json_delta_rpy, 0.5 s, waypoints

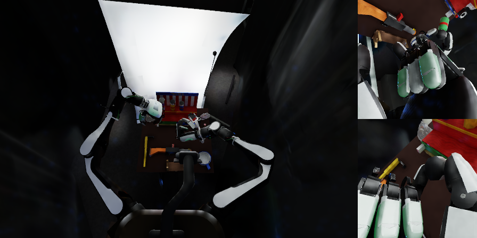R 484 -36 160, 80 17 -58, 49 -75 45, 26, tips 46 97 68, 47 46 72, 21 76 6, 35 74 -11, 48 72 -25. L 439 137 226, -55 13 -83, 17 -95 -26, 37, tips 31 -102 74, 31 -38 76, 20 -73 13, 36 -71 1, 49 -73 -16. Camera -101 -20 1123, 54 0 -84, 0 -100 1

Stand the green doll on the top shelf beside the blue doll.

{"right": {"position": {"x": 95.3, "y": -50.6, "z": 8.0}, "rotation": {"roll": 6.4, "pitch": 23.8, "yaw": -20.9}, "grip": 0.00, "thumb": {"thumb_x": 0.0, "thumb_y": -0.1, "thumb_z": 0.0}}, "left": {"position": {"x": 0.2, "y": 0.0, "z": 0.0}, "grip": 0.45, "thumb": {"thumb_x": 0.1, "thumb_y": 0.7, "thumb_z": -0.1}, "index": {"index_x": 0.0, "index_y": -0.1, "index_z": 0.0}}}
